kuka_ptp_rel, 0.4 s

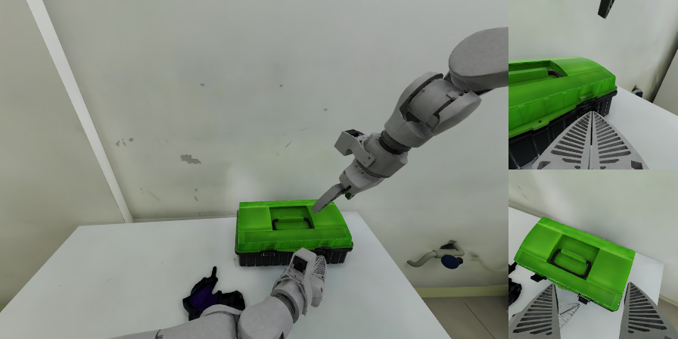R joints 97 -61 -145 -120 134 -49 -25, 504 -198 246, 36 19 -91, 46 -89 -1, 118. L joints 28 38 77 -126 -49 17 45, 438 -172 79, 71 -59 -38, -61 -79 8, 0. Base. Camera 46 26 626, 86 0 -50, -1 -100 -1

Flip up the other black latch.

R: GRIP(119.9)
L: PTP_REL {A1 1.73, A2 -0.54, A3 -2.28, A4 -0.04, A5 0.56, A6 1.40, A7 -0.92}
